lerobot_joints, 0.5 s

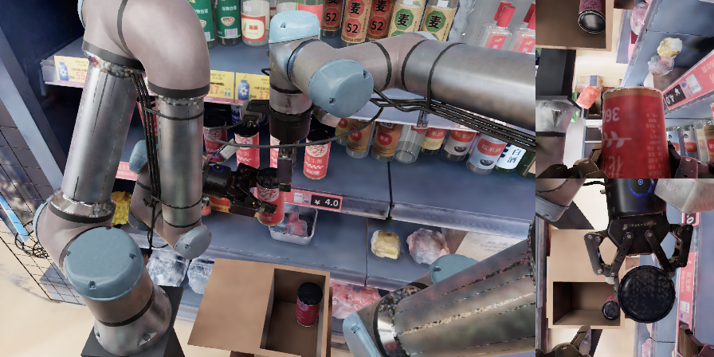R joints 121 -108 121 -103 -90 127, 230 -4 -127, 1 -1 -100, 100 -8 1, 88. L joints 52 -58 158 -250 -137 24, 248 27 -214, 1 -94 -34, 100 1 -1, 66. Camera -328 -6 373, 74 6 -67, 8 -100 0
{"right_j1.pos": 121.5, "right_j2.pos": -108.2, "right_j3.pos": 120.5, "right_j4.pos": -102.8, "right_j5.pos": -90.2, "right_j6.pos": 127.0, "right_grip.pos": 100, "left_j1.pos": 51.7, "left_j2.pos": -57.8, "left_j3.pos": 158.1, "left_j4.pos": -249.6, "left_j5.pos": -136.6, "left_j6.pos": 23.8, "left_grip.pos": 75}

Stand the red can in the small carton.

{"right_j1.pos": 121.5, "right_j2.pos": -108.2, "right_j3.pos": 120.5, "right_j4.pos": -102.8, "right_j5.pos": -90.2, "right_j6.pos": 127.0, "right_grip.pos": 100, "left_j1.pos": 46.8, "left_j2.pos": -57.6, "left_j3.pos": 157.4, "left_j4.pos": -250.4, "left_j5.pos": -134.2, "left_j6.pos": 21.8, "left_grip.pos": 28}
